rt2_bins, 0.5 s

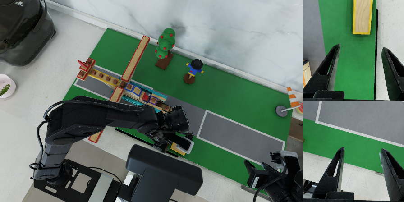R 251 -304 203, 51 11 -85, 21 -98 0, 49. L 233 -39 97, -5 -40 -92, -99 11 0, 53. Camera 179 19 740, 27 10 -96, 35 -94 0

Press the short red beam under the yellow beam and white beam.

0 128 128 128 128 128 128 131 125 121 118 127 128 126 118
